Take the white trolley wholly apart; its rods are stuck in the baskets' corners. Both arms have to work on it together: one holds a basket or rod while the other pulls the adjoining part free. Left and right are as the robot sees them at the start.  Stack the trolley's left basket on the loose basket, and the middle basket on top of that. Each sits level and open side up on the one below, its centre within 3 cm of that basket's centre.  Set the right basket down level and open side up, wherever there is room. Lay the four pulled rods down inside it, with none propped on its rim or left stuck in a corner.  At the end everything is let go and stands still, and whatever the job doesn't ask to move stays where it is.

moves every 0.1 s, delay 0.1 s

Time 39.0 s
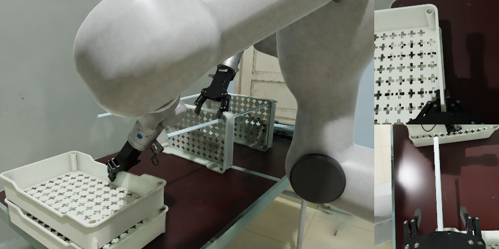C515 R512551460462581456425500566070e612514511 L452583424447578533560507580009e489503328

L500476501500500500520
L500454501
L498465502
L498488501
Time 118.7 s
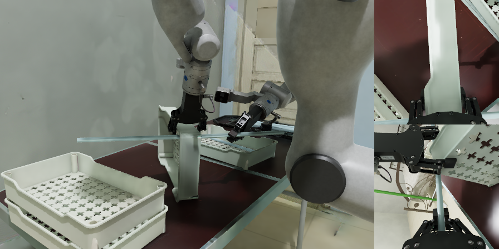C515 R525561437438529427485587548010e636505504 L498561442486591540597504525058e478448364

hold
hold
R507500502e500490507
R523501505e499469520
R537502508e496452529
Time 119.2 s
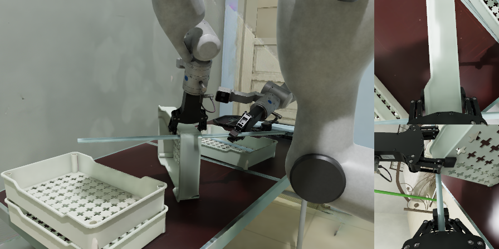C515 R528561438437528428484587547010e636501507 L498561442486590540597504525058e478448364

R535502508e494458524
R519505506e496478511
R506502502
R500500502
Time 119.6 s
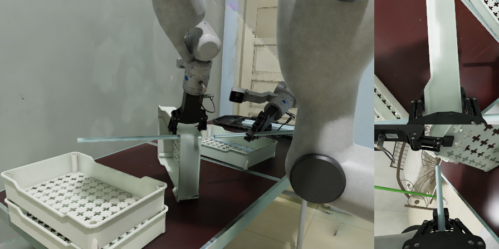C515 R537561439438529427485587547010e635490513 L498561442486590540597504525058e478448364

R499500502
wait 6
R499502503502501500491e500499500
R495509510505502499491e499499501
R492517518510504498490e498498502
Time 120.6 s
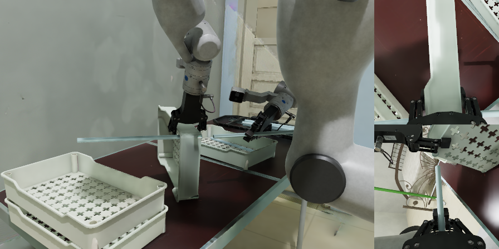C515 R537562441437531428486586549010e634490513 L498561442486591540597504525058e478448364

R488524529515507497490e497496503
R486526538518509497490e497495504
R485526547520511497490e497494504
R486525555521513496490e497494504
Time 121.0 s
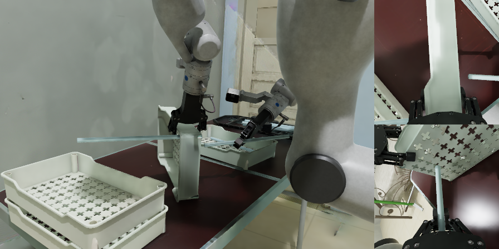C515 R531573455431548446497572569010e633488514 L498561442486591540597504525058e478448364

R487521561522514496490e496493504
R488515565522514496490e496493504
R491510565521514497490e496493504
R494504562520514498490e497494504
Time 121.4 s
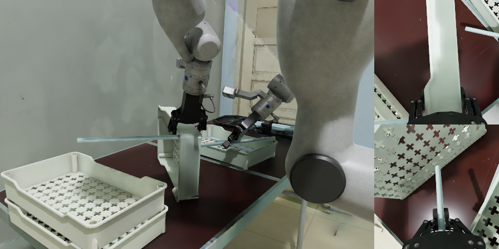C515 R526582485427566484520543588010e632485516 L498561442486591540597504525058e478448364

R498501555517512498490e497494503
R499497545513510498490e498495503
R499496535510508499490e498496502
R500496520506505500490e499498501
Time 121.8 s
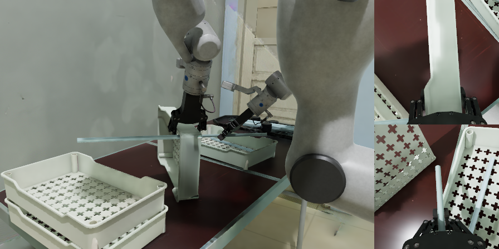C515 R526582503428569508535526590010e631483517 L498561442486591540597504525058e478448364

R500498507503502500490e500499500
hold
hold
hold
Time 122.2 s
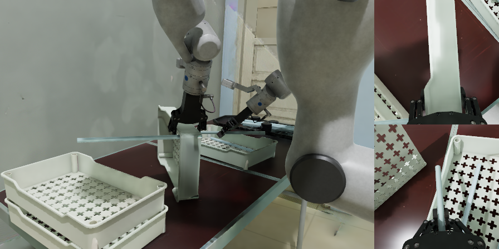C515 R526581507429569513538522590010e631483517 L498561442486591540597504525058e478448364

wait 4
R500505511502503500490e501506498
R502517535507512499490e504524491
R505529557513521498490e505545483
R508535557513525498490e501556476
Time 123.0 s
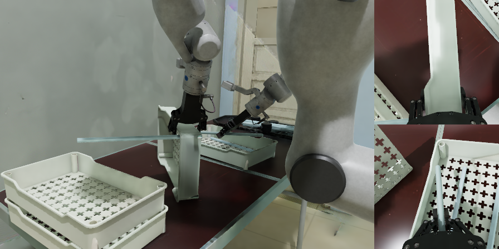C515 R527585517432568528548513587010e631489515 L498561442486591540597504525058e478448364

R509533542510523498490e496552476
R506523522506515499490e494536482
R501510507502506500490e496516492
R499503501
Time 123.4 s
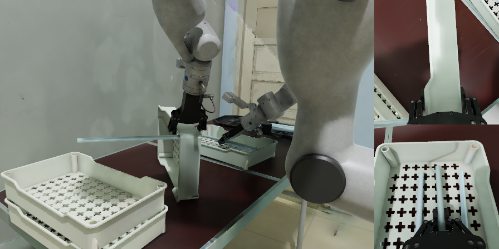C515 R530596532444564553569501572010e631506507 L498561442486591540597504525058e478448364

R499500501
hold
hold
hold
R501500501500500500522
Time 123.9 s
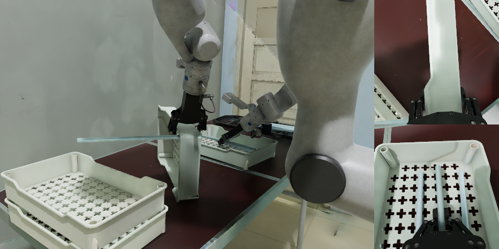C515 R530596532445564553570501571010e631507507 L498561442486591540597504525058e478448364

R501499500500500500522
R501499500500500500518
hold
hold
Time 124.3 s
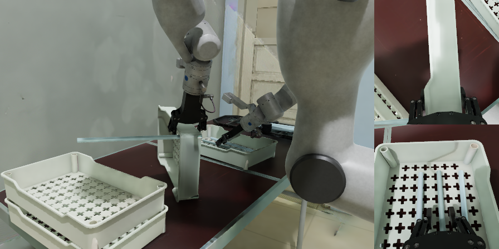C515 R530596532445564553570501572031e631507507 L498561442486591540597504525058e478448364

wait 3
R492497501499500501500e497502501
R470487503495499504500e491504504
R440471504490496509500e482505507
R415449504486493515500e475505511
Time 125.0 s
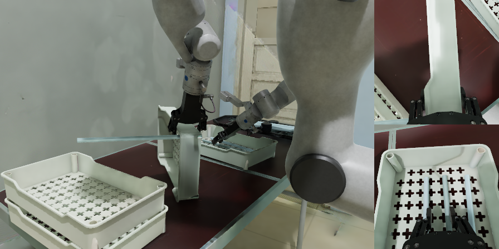C515 R523594532442566548569508572031e628507508 L498561442486591540597504525058e478448364

R402425498483490519500e470503513
R399403490481487522500e467501514
R407387483482485524500e467498514
R425384479484485524500e471496512
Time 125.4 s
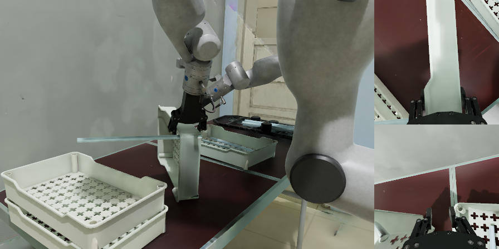C515 R481558526418555514545549574031e616507514 L498561442486591540597504525058e478448364

R448399480488487520500e477495510
R471434487494492513500e485496506
R488471495498497506500e493499502
R497494498
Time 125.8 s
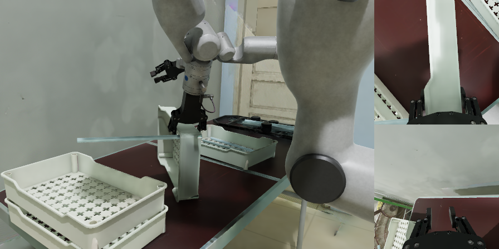C515 R468531520408539498526564572031e610506517 L498561442486591540597504525058e478448364

hold
hold
hold
R495506491498497499500e494504499
R484520468494489498500e480513496
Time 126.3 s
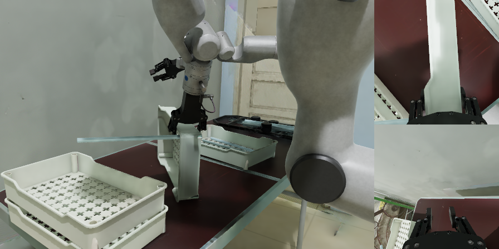C515 R467530520408538497524565572031e608507516 L498561442486591540597504525058e478448364

R471536433489479497500e461523491
R464543397485470495500e442526485
R466538367484463494500e427522480
R477526353485458492500e418512475
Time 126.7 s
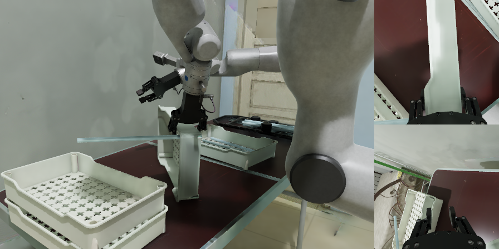C515 R456548480422540452501578563031e588514510 L498561442486591540597504525058e478448364

R493515357488458490500e417501471
R504504380493463490500e426491470
R511500413497471492500e442487474
R508498450499482495500e464489483
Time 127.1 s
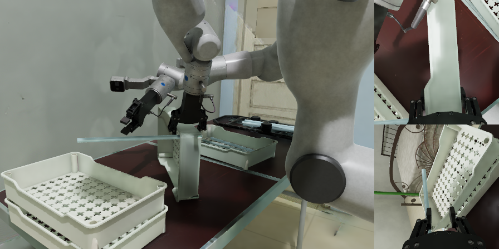C515 R458554434461540417485586549031e563515502 L498561442486591540597504525058e478448364

R502499482501493498500e485494493
R499500497
hold
hold
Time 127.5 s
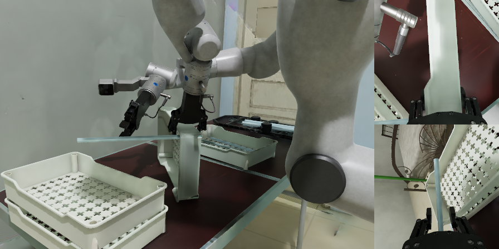C515 R459553426471541414483587547031e556513498 L498561442486591540597504525058e478448364

hold
R501505492e501504497
R503511479500501502500e502510492
R504512474e504512491
R505508484e502507494
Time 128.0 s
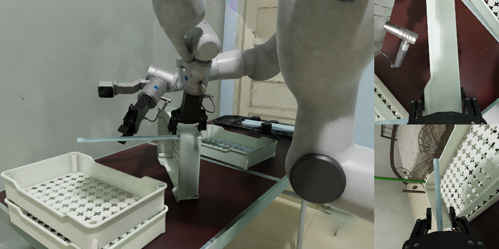C515 R459556421469541414482586548031e556514497 L498561442486591540597504525058e478448364

R502502494
hold
hold
hold
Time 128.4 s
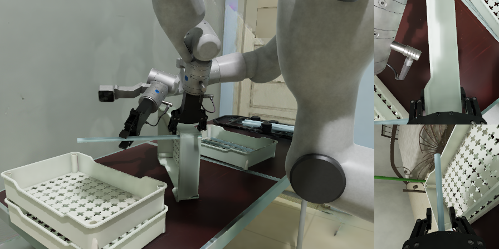C515 R460557419470541414482586547031e556516495 L498561442486591540597504525058e478448364

hold
R500500499499500500468
R499500499499500500468
R499501500500500500481
R500501500500500500491
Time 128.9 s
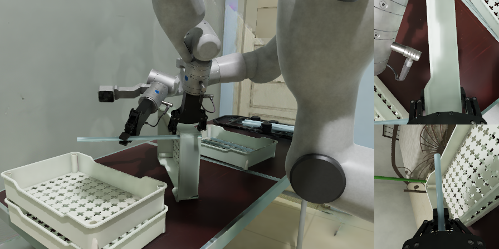C515 R460557418470540414482587546010e556516495 L498561442486591540597504525058e478448364

R500500500500500500491
R500500500500500500491
R492500498e493498495
R476499494e477492484
R464497491e466487476
R466494492e471487478 L508500502
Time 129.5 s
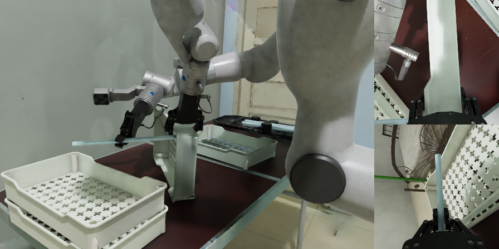C515 R455558417471540413482587546010e552515492 L496561442484590540596505526058e478448363

R486495494e486493489 L504500501
R496498498
hold
hold
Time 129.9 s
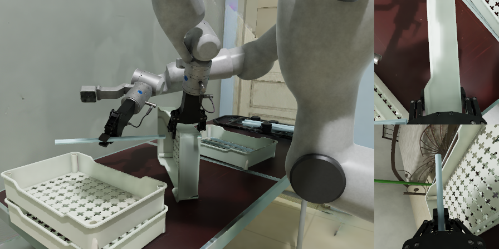C515 R449557415470540414482587547010e546512488 L497561442486591540597504525058e478448364

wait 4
R495494508501502502491e503499506
R483481530504508507491e510496519
R470463559507517513491e520492535
R468448579508522515491e529488544
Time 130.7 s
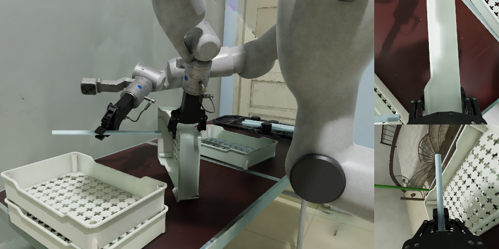C515 R442549426455541420480582554010e550510494 L498561442486591540597504525058e478448364

R477442582508522513491e532486543
R488446571507519510491e530486536
R496463547504513507491e522489524
R500484521502505503491e510495511
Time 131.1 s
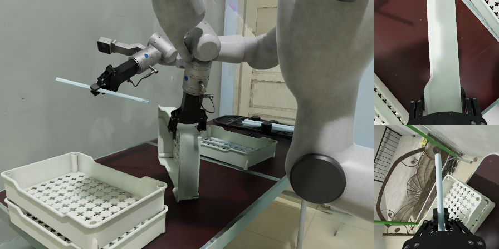C515 R435530451432539438483574565010e558506506 L498561442486591540597504525058e478448364

R502497505
R501499501
hold
R500500502
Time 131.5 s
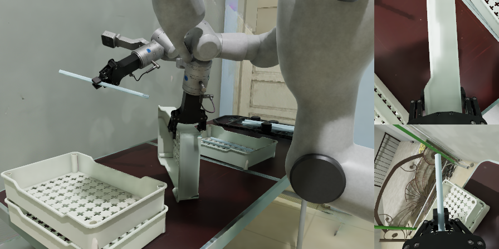C515 R435528454430539440484573566010e561505509 L498561442486591540597504525058e478448364

R500500502
hold
R502501505501501500491e503500502
R506503516503504500491e511498508
R512506530505507500491e521494516
R520511542507510499491e531490522
R529514552509512497491e540486525
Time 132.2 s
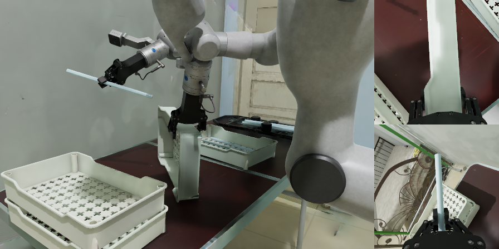C515 R439530465425542450490569572010e569502514 L498561442486591540597504525058e478448364

R539516556510514496491e548482525
R548516558511516495491e554478524
R557518556510516493491e558474520
R562518552509516492491e558471514
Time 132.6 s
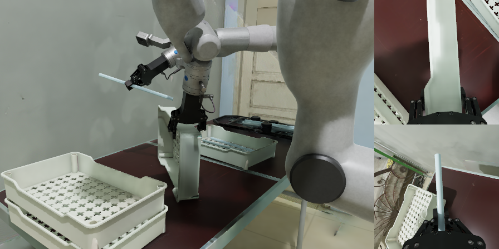C515 R454535485420552471509559580010e586496522 L498561442486591540597504525058e478448364

R565518546508516491491e556469509
R566516538506516490491e552469504
R563514531505515491491e546471499
R555511523504512492491e538474496
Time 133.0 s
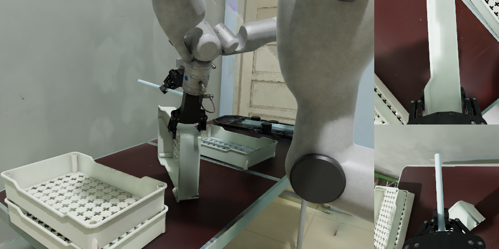C515 R480541502423563495534548581010e607484525 L498561442486591540597504525058e478448364

R543509515502509493491e528480496
R526505509501506496491e516488497
R511502503e507495498
R503502500
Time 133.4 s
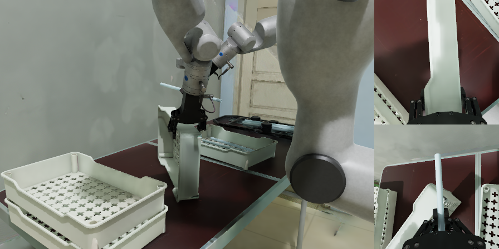C515 R494543508428569506547542578010e617477524 L498561442486591540597504525058e478448364

hold
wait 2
R503513505501502497491e497504501
R512546516505506491491e489515501
R526583523509509483491e482530500
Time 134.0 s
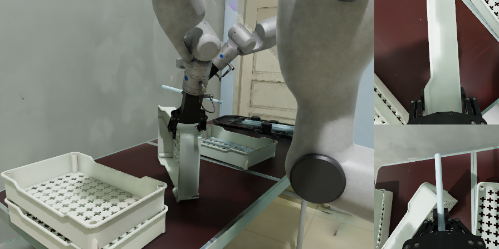C515 R495548511430571510551539577010e616479524 L498561442486591540597504525058e478448364

R544609520510511477491e480542497
R556611511510511477491e483547491
R558595500508509479491e489543488
R544562493504505486491e495529490
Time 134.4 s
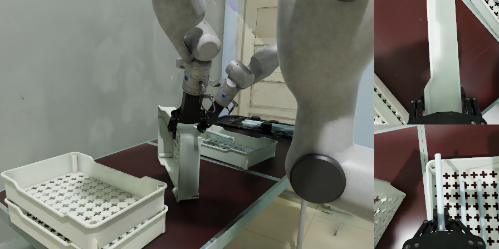C515 R513586521456584533570508571010e610493523 L498561442486591540597504525058e478448364

R519527492501501494491e499513495
R505507497
hold
hold
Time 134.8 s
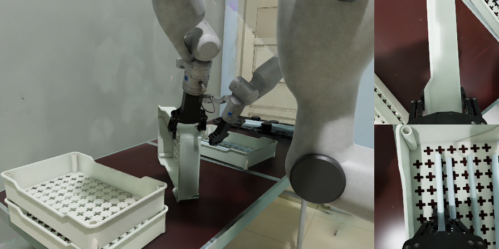C515 R521597519465587536572500570010e609499520 L498561442486591540597504525058e478448364

hold
R500500499500500500522
R500499500500500500522
R500493499500500500518
R500487499500500500505
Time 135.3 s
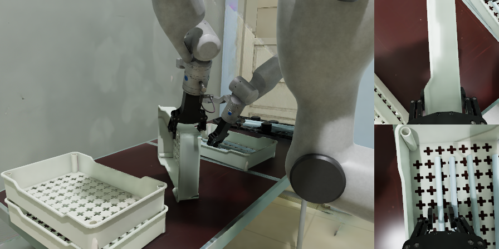C515 R521596519465587536572500570030e609498521 L498561442486591540597504525058e478448364

R500484501
R500484502
R500484502
R500484502
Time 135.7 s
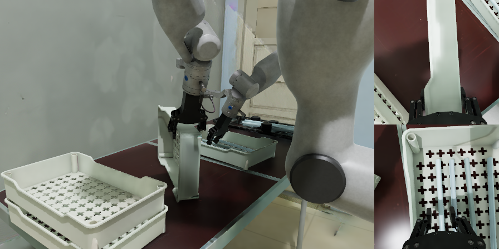C515 R521591519465587536572500570031e610496521 L498561442486591540597504525058e478448364

R500484502
R500486502
R500486502500500500539
R500485501500500500539
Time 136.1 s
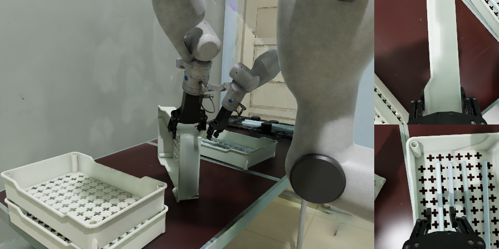C515 R521586519465587536572500570037e611493522 L498561442486591540597504525058e478448364

R499483501500500501527
R500484501500500500508
R501484502
R499484502
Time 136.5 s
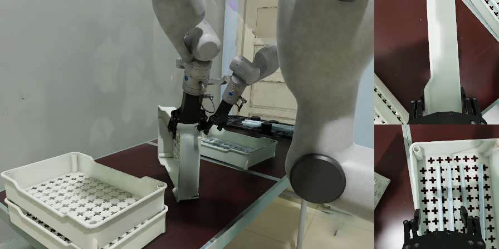C515 R521580519465587535572500570069e613490523 L498561442486591540597504525058e478448364

R499484502
R500486501
R500491501
R500496501
